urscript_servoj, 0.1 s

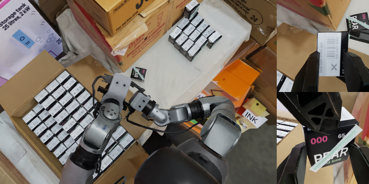R joints -14 -33 39 -30 16 9 -46, 302 -101 153, 100 4 4, 3 -99 14, 43. L joints -103 29 -61 -1 -89 65 18, 304 -89 188, 41 -55 -73, -91 -33 -26, 23. Camera 155 -19 854, 12 -15 -98, -78 -63 0
servoj([-0.2376, -0.5752, 0.6845, -0.5278, 0.2771, 0.1609, -0.8095]) # right
rq_move(122) # right
servoj([-1.7894, 0.5143, -1.0689, -0.0237, -1.5574, 1.1405, 0.3129]) # left
rq_move(183) # left

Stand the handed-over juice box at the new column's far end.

servoj([-0.2376, -0.5753, 0.6845, -0.5278, 0.2771, 0.1586, -0.8101]) # right
rq_move(55) # right
servoj([-1.7886, 0.5149, -1.0650, -0.0260, -1.5632, 1.1451, 0.3178]) # left
rq_move(197) # left
